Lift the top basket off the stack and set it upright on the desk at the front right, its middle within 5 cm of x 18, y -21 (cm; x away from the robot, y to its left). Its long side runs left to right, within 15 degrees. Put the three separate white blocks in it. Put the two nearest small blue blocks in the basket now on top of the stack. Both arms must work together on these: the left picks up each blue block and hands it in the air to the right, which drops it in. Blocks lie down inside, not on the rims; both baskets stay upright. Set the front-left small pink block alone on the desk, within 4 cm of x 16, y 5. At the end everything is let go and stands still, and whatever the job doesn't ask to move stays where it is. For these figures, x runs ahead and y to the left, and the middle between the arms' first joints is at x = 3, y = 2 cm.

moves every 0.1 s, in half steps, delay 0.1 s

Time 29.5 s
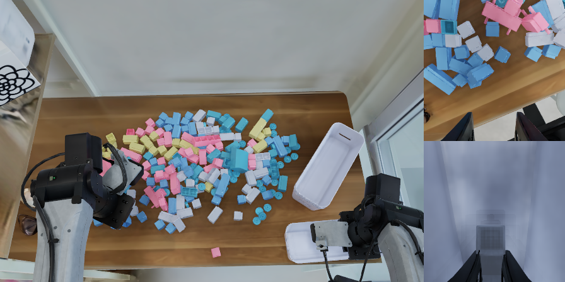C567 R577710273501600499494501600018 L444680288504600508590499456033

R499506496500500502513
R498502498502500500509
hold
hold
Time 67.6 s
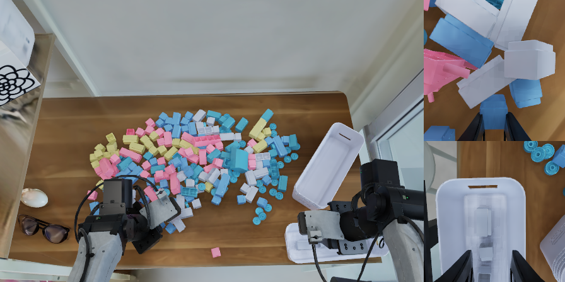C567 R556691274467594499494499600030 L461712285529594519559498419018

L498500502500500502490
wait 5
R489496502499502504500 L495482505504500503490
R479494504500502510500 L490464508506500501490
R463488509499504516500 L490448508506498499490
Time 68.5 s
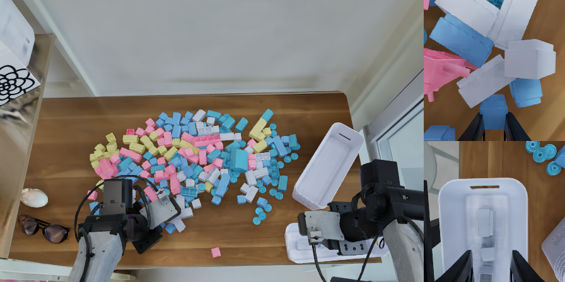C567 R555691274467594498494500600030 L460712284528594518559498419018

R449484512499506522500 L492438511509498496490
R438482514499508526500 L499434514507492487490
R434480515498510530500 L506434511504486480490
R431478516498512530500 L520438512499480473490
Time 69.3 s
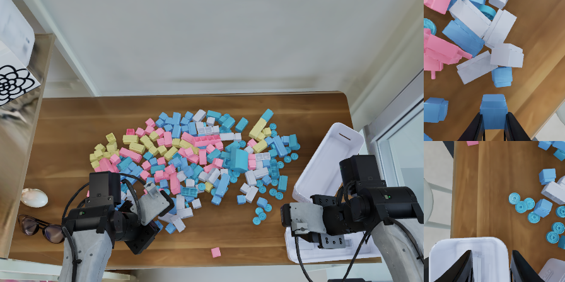C567 R540686278449586501496497600030 L461700282537592513568483429018

R427476505493512535505 L551450513489464457490
R430478502491510535500 L559452510487464456490
R433482496487510532500 L567452510487464454490
R434488492485510532500 L576452510487464454490
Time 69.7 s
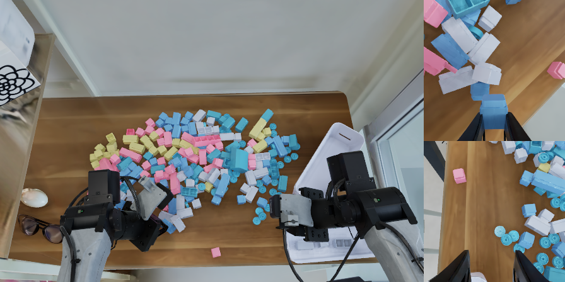C567 R530682282437577506500493600034 L467697282549586513576465444018

R435488490483510531500 L578454508487464454490
R439492487482508529500 L580460500483464456490
R446496487481508525500 L577468492477464454490
R448504485481506523500 L576470489475464454490
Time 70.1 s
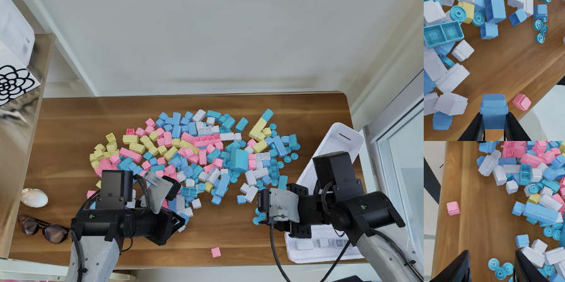C567 R521680284428569508503492600034 L478692284560577519576451458018

R450508485481506521500 L574470487473464455490
R459512483482506517500 L569472484470466457490
R467514481481504512500 L559474484469470461490
R475516481484504509500 L548480484472474466490
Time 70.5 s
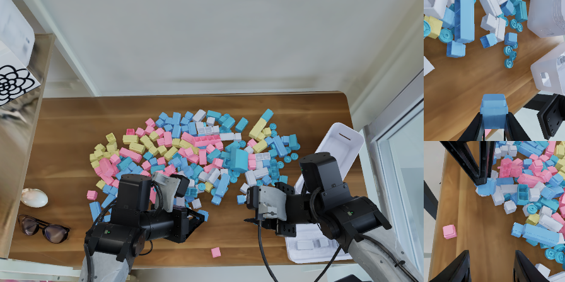C567 R514680285422562509506493600034 L489689285570567525571435473018

R481514482486502507500 L532486484477482475490
R485516483487502505500 L526488485480484477490
R487514485489500504500 L525488489486488481490
R487516485489500504500 L525488489490490481490
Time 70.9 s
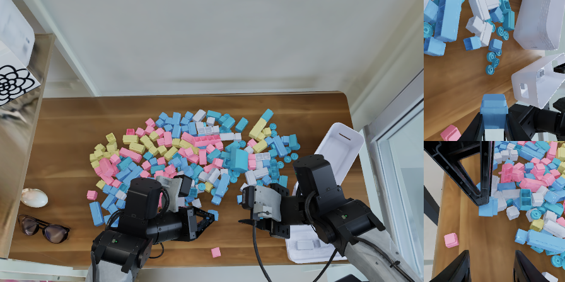C567 R511681285421560508507496600034 L494688284574561527566426487018

R486518487491500504500 L521490488489492485490
R486520487489500502500 L519492490491492486490
R487522485489500502500 L518492493493490486490
R490522488489500502500 L514492493492492488490
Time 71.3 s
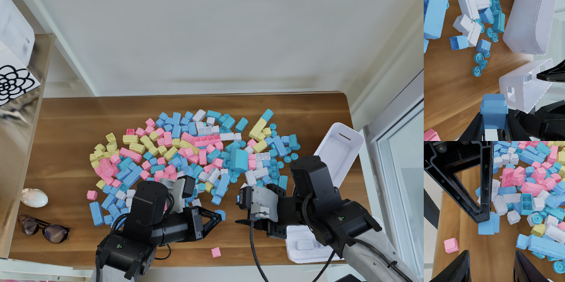C567 R509681285419559508507496600034 L498686283577557528561421493018

R494522489490502500500 L508496491493494492490
R497520487490502500500 L504496493497498495490
R497518487490500500500 L501496494
R498516489492500500500 L501496494
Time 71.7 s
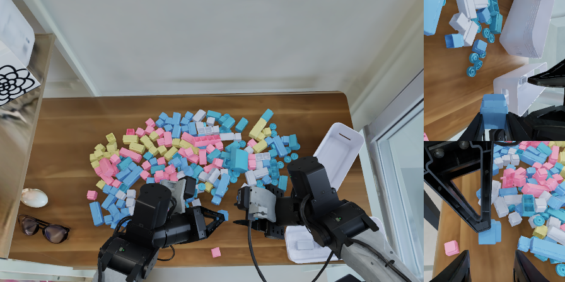C567 R509682284419558508507497600034 L499686283578556529559419498018

R498516489492500500500 L501496494
R498512489494500501500 L501496494
R497506493 L501496494
R497502495 L501496496
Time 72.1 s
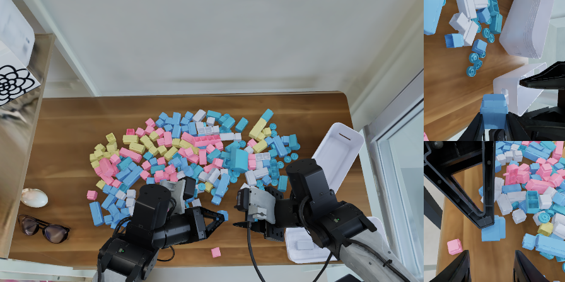C567 R509684283419559507508499600034 L499686283578556529559419498018

L501496496
L503498496
hold
hold
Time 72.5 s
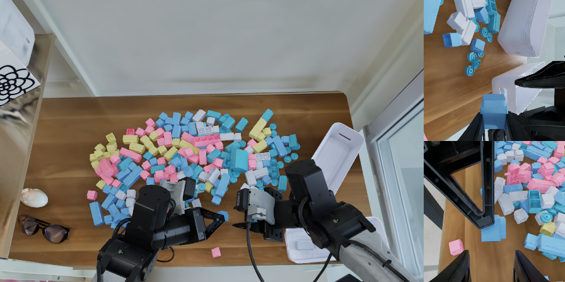C567 R508684283419559506508500600034 L499686283578555529558419497018

hold
hold
hold
R491508502
R485516503498498502500
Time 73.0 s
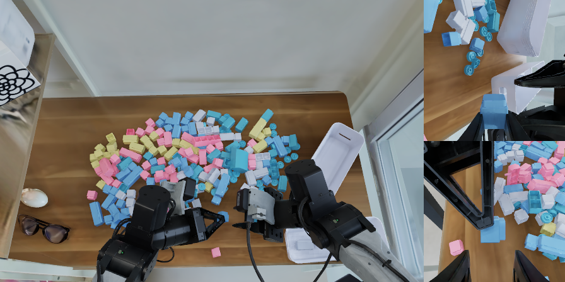C567 R508684283419558506508500600034 L499686282579555529558418497018

R483522503494498501500
R490518500492500498500
R490512500
R489510502
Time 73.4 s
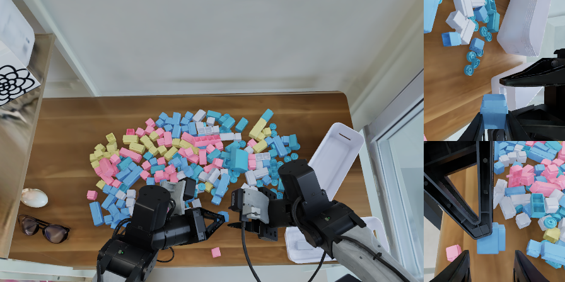C567 R505686283418558504506501600034 L499686282579555529558418497018

R487514501
R489518502
R489518504
R494518507496504497500
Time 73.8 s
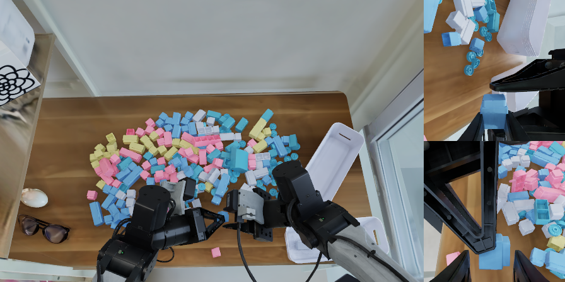C567 R503687283417556503504501600034 L499686282579555529558418497018

R499514506497504495500
R503510505499504496500
R503506505501504496473
R503506507501504496473
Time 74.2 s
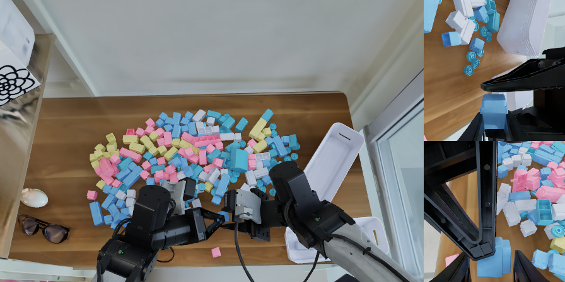C567 R502688283418557503505502600027 L499686282579555529558418497018

R503504505500504498488
R502504502498502498490
R502504502498502498490
R502504502498502498490
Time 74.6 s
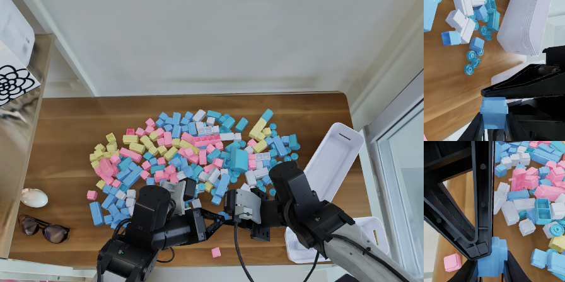C567 R502689283418557503505502600018 L499686282579555528558418497018

R502504502
R502504502
R502502502
R502502502
R502502502
R502502502
R502502502
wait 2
L500498502502500500515
L500498502502500500515
L500498502500500500510
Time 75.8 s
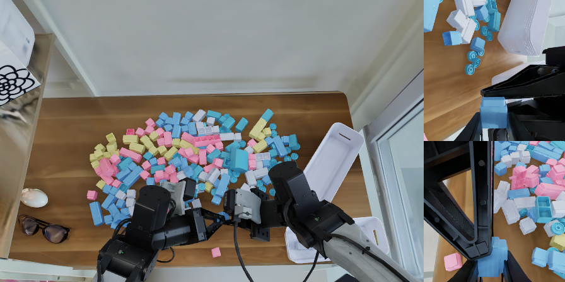C567 R502690283419558503506504600018 L499686282579555529558418497026

R498488502505498505490
R496488501507496506490
R496488499507496506490
R518488502505498503490 L485490495500500502500
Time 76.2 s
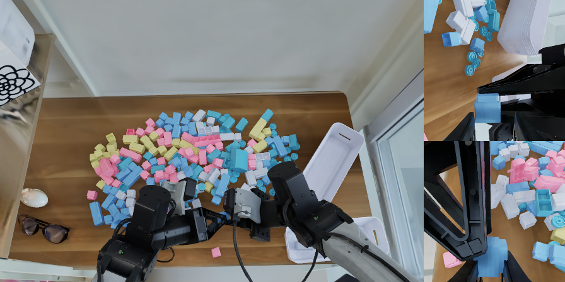C567 R503691284420559504508504600018 L499686282579555529558419496031

R542490505502500498490 L469482490
R564488515502502492490 L460476494509508508500
R570482529506504491490 L460470498518516512500
R544474532513500497490 L473476501518518510500
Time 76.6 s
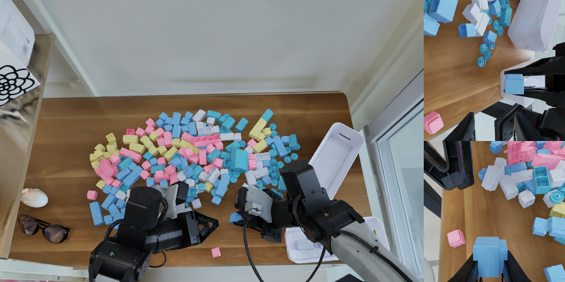C567 R511692284423564503513510599018 L494686280576560527562422500031

R543474538514500493490 L479486504522520513500
R553478540507502485490 L477496501519522518500
R558482547506504483490 L475500501518522520500
R563488552508506479490 L472502506522524523500
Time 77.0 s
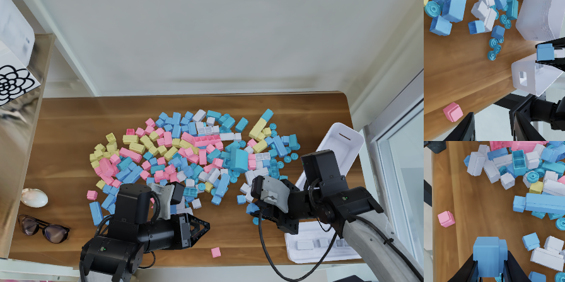C567 R520689289428569506519510598018 L489686279573565523568427490031

R569490553507508477490 L468504508523524527500
R564492548505506477490 L470504508519520524500
R566494548503508474490 L468506508521520527500
R571496550501508474490 L464508507519520528500
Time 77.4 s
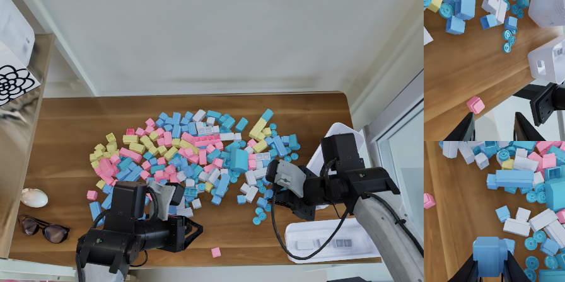C567 R530687296436576510526510596018 L485687278567572520574437477031

R571496550501510474490 L466508505517520526500
R573496550501510474490 L464508507519520528500
R578496547498510471490 L462510506518522530500
R571498543499508473490 L464508507517518528500
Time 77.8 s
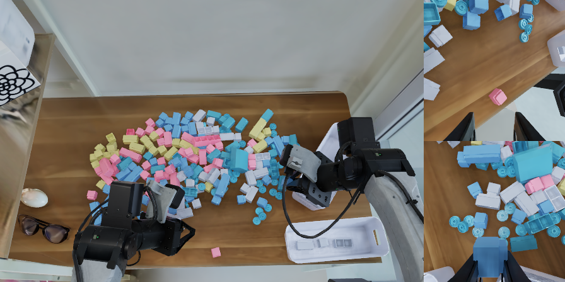C567 R541685303447584513535508594018 L480689278559579519579449465031

R573498544497510473490 L462510506515518528500
R577498543496510471490 L460510504515520528500
R577498545496510473490 L464508505515518528500
R579504543496512471490 L460510504516522532500
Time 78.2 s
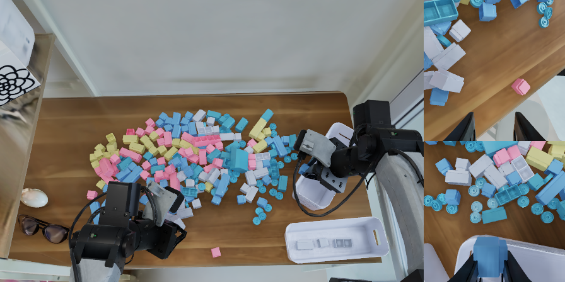C567 R552684310459590514542505591018 L475691278550585519581463454031

R583508544494512470490 L454512503517524534500
R563508531495508476490 L463506502515518528500
R550526523494508480490 L461506502514518530500
R543542517495506483490 L455512499515520534500
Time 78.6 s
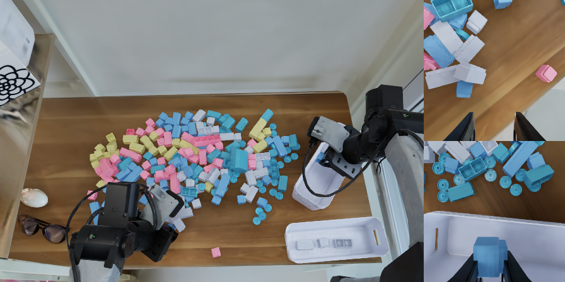C567 R562685316471595514549502587018 L470693278539590520579478443031

R532562513495504487490 L459522500514520531500
R520574500493504492490 L465528499510518529500
R509576486491502496490 L472536496505514524500
R506566483490502498490 L482538496501508516500
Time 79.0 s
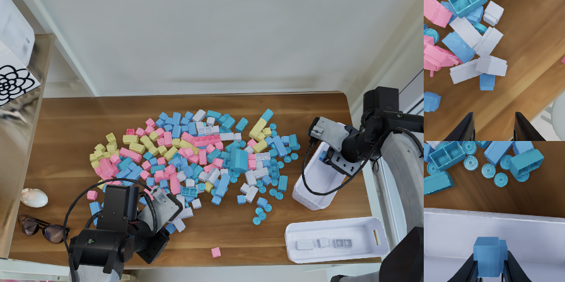C567 R566692319476596516550498587018 L466694279529593525576494435031

R503556486492502498490 L491536496500504510500
R502550488492502498490 L497534495497504505500
R503544486492502498490 L500534492495502505500
R503538486492502498490 L500530492493502503500
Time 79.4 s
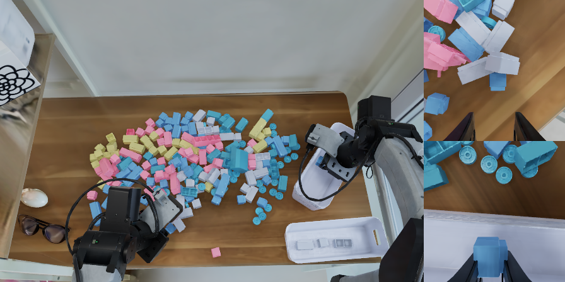C567 R566699319477596516550498586018 L464697280525593527574500433031

R500536488492502498490 L500530490493500503500
R500536488492500500490 L502528492493500503500
R500538488492502500490 L502528492495500503500
R500534488492500500490 L500526490493500503500
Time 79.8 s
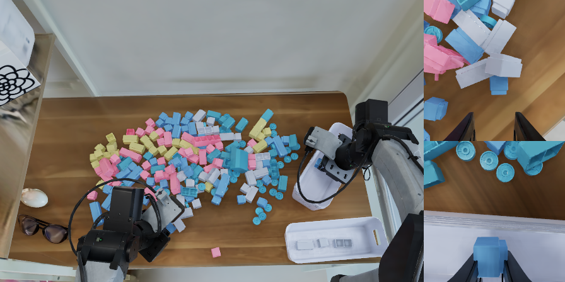C567 R566702319477596516550498586018 L465700281524593527573501432031

R500526488492500500515 L499522487494498501500
R500520488494500499515 L498518489494498501500
R500518490494500499510 L500516490494498501500
R500518490494500499500 L500514490
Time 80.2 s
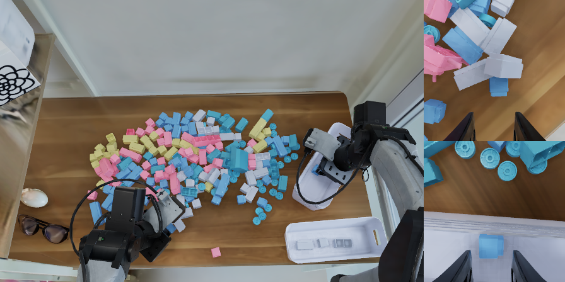C567 R566704319477596515550499586032 L465701281524593526573501432031

R502516490 L500514490
R502514490 L500512492
R501510494 L499508494
R500506498 L500504498
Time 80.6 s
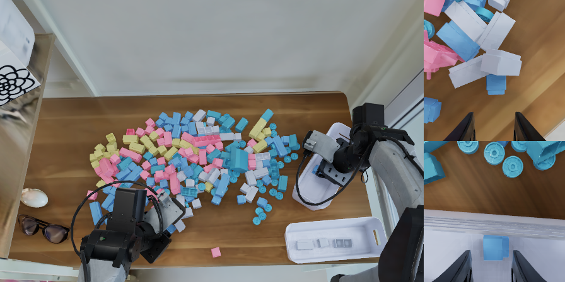C567 R566706317477596513550500586032 L465702280523594525573500432031

hold
hold
hold
hold
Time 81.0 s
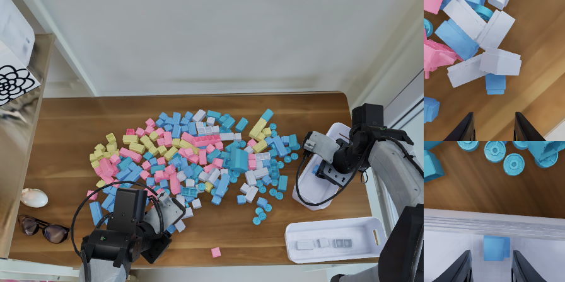C567 R566706317477597513550501586032 L465703280523594524574499432031

R502480500 L502514502
R504462499 L505528505
R507438504 L507536504
R510420519508500500500 L506534501
R514416523513500499500 L506528501
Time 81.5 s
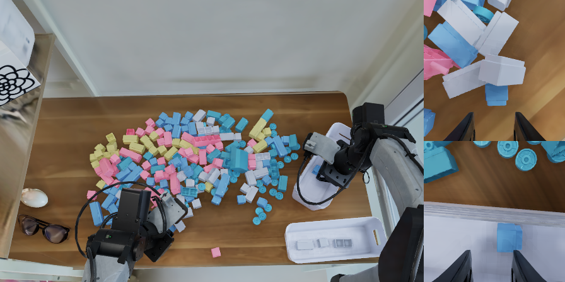C567 R566703315477597507551506586032 L466707281523594525573500432031

R510434520515500499500 L502518500
R508440518515498499500 L502512500
R507442514513498499500 L504508503
R509440514513498499500 L504506503
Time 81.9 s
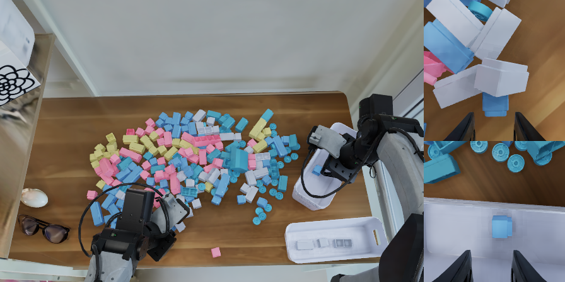C567 R567697316477597508551506586032 L466710281523594524573499432031

R509444514513498499500 L504506503
R507446514513498499500 L504506503
R507448514513498499500 L502506502
R508448512513496499500 L502504502
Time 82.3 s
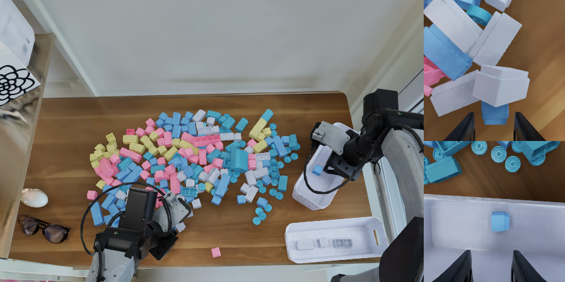C567 R568693316477597508552506585032 L467711282523594524573499432031

R508448512513496499500 L502504502
R506454511513496499500
R506460511515496499500
R504464509513498499500
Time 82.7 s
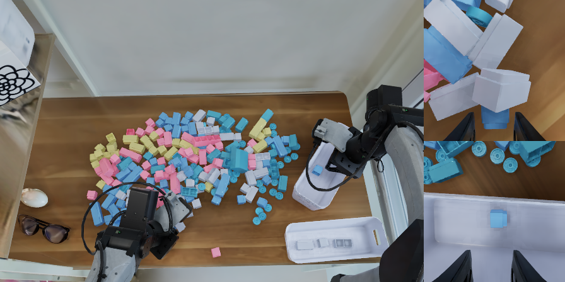C567 R568691316477597508552505585032 L467712282523594524573499432031

R504466509513498499500 L500500500500500500475
R504466509513498499500 L500500500500500500475
R504468509513498499500 L500500500500500500490
R502472509510498500500 L500500500500500500490
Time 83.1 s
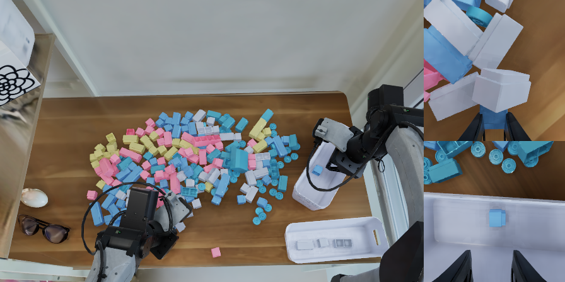C567 R568689317477597510552504585032 L467712282523594524573499432018

R501482504506498499500 L500500500500500500490
R500494502
hold
hold
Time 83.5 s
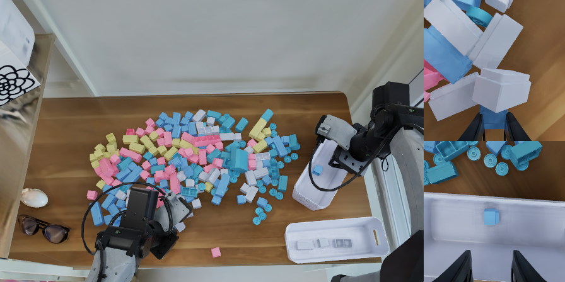C567 R569687318478597513551500586032 L467712282523594524573499432018

hold
R480496488503496507500 L498482502502500500490
R462494476503492513500 L497464505506500499490
R439494459506486522500 L497448504505498495490
R424502445503482527500 L498430510508496491490
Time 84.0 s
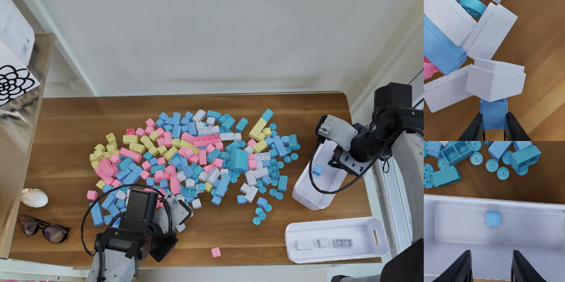C567 R567684316475596516550498587032 L467711280523595522573498432018

R433510458499484522500 L500440518510496492490
R431508459501482525500 L508442518505492485490
R424508454501482527500 L514444511499488477490
R431508457501484523500 L516446513501488478490
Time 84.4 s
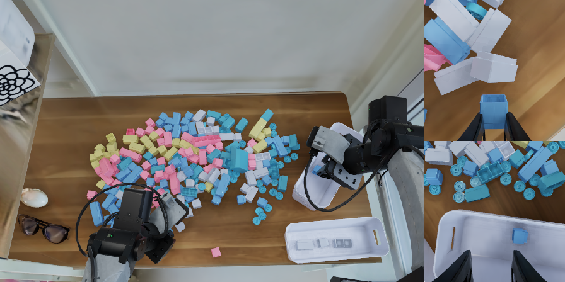C567 R558683310464592516544501590032 L467705279525595521575495434018

R425504458503482525500 L525444515498482471490
R422504453503482527500 L532440511493478464490
R435508458499484522500 L528448514496480469490
R433506458499486524500 L534448515495478464490
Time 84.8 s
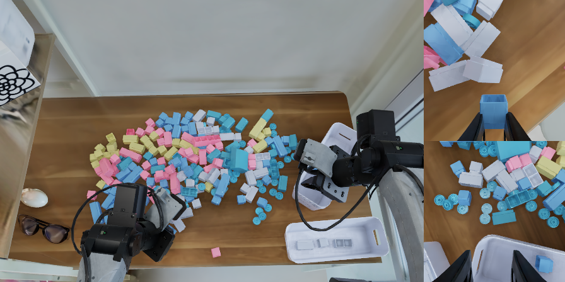C567 R548682304453587517535501594032 L469701279533592519579483441018

R426506454501484527500 L538448512492476461490
R438508456497486522500 L532452513492480468490
R434504454497488526505 L540454514491478465490
R427506450496486528505 L548454514490474461490
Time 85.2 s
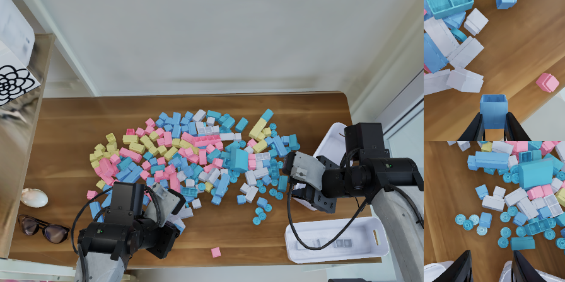C567 R539680298443581516527499596033 L473697279544588518581469451018

R438508454493490523500 L542458515493478466490
R436506452493490525500 L550458515491478463490
R431506449493488525500 L556456514490476461490
R443510451490490520500 L547462508490482467490
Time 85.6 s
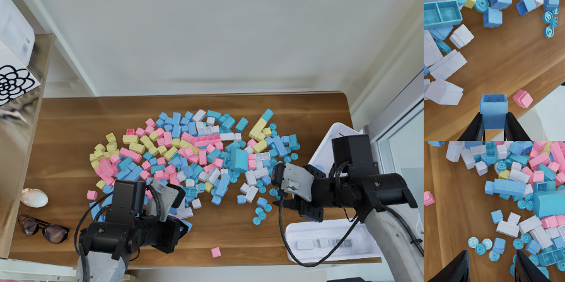C567 R529679293434573516519496598036 L479694281554582520581455463018

R440512453487490522500 L551466502485478462490
R438518456490490520500 L554468503486476460490
R448520456486492518500 L546474497485480466490
R455522460483496515500 L542476492480480467490
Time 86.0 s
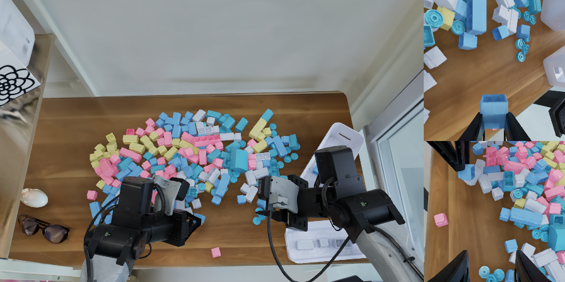C567 R520678288425565513511493599036 L486691283564573524576441473018

R459526469483496511500 L542476494482482468490
R459528469484496509500 L542476494482482468490
R475528474482498507500 L528482492484488476490
R482528478483500505500 L524484493484488480490
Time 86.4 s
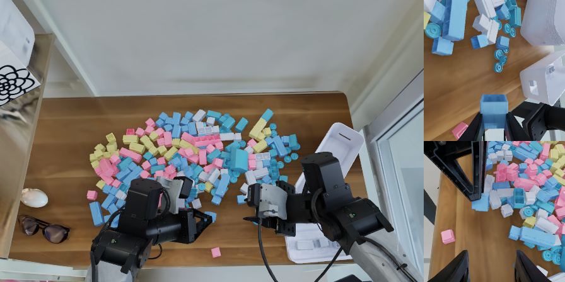C567 R514679286421560510508493599036 L492689283572565527569430483018

R483530484485500503500 L524484495490490481490
R481530484485498501500 L523482497492492482490
R483532484485500501500 L520484494489492483490
R485536485486500499500 L519484496491492484490
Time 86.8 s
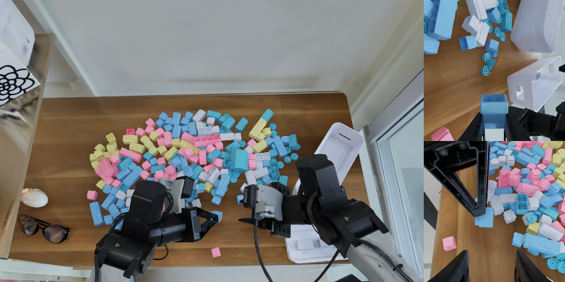C567 R511679285419558510508494599036 L496688284575560528565424491018

R485540485484500499500 L522484494491492484490
R489538485484500497500 L517486495493494484490
R493536486484500497500 L511490496494496491490
R497534487487502495500 L505492495495498493490
